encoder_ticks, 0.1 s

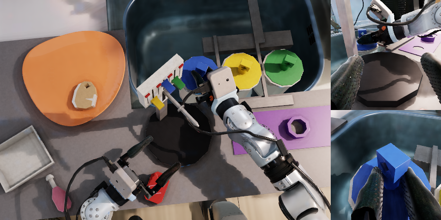R joints -32 -25 20 11 38 24 -12, 422 -118 35, 91 19 -36, 19 -98 -2, 20. L joints -4 24 -12 -4 -25 -5 -49, 262 26 77, 44 -90 4, -90 -44 0, 69. Camera 163 45 803, 25 -7 -97, -28 -96 0
1689,1762,2273,2173,2475,2326,1914,20,1999,2324,1910,2003,1763,1986,1494,69

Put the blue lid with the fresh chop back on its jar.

1690,1765,2278,2182,2473,2328,1915,40,1999,2324,1910,2003,1763,1986,1494,70
